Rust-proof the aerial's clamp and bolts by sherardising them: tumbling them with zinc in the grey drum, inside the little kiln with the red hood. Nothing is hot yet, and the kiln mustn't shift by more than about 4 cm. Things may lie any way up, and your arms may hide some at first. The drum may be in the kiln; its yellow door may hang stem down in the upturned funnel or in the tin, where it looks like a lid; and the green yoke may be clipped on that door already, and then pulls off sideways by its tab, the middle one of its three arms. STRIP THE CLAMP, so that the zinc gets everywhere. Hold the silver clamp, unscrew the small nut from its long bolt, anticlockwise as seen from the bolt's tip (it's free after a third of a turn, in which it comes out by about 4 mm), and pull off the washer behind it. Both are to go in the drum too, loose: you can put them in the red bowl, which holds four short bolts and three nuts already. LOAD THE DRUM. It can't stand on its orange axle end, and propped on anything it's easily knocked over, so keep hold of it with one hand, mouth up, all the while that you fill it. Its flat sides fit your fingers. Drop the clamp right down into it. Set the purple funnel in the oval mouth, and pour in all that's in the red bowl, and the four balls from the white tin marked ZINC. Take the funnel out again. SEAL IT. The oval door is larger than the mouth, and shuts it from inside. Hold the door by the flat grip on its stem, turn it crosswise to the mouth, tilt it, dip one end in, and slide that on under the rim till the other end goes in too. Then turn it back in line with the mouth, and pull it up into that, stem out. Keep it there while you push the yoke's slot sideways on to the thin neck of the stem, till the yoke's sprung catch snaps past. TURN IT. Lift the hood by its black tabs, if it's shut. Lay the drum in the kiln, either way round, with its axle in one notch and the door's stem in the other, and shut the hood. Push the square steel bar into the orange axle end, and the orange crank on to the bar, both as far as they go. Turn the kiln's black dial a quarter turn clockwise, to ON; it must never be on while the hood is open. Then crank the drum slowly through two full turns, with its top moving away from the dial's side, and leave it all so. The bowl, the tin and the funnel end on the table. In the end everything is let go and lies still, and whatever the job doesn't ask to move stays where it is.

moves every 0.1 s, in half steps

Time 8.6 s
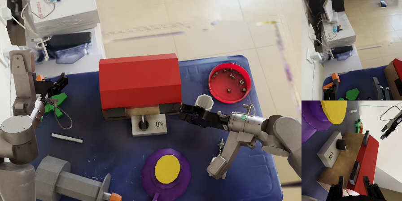C569 R516721329414537535465407514042e614683240 L431710351499558581600500501071e430700222

R485506507
R487504507500500500486
R487504507500500500486
R487504507500500500491
R487506507
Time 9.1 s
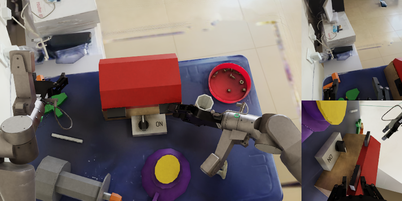C569 R513722331414538535465407514029e612684241 L431710351499558581600500501071e430700222

R487504507
R489504505
R496502502
R500500502
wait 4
R500488502494504503495
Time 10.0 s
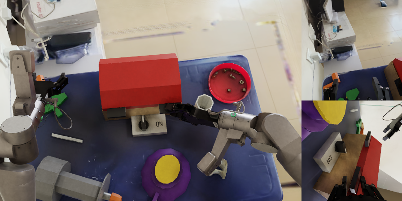C569 R511723332414538535465407515027e610685243 L431710351499558581600500501071e430700222

R500480502487506505495
R499458508481508506500
R499440512475512510500
R498428520475514512500
R497428526475512512500
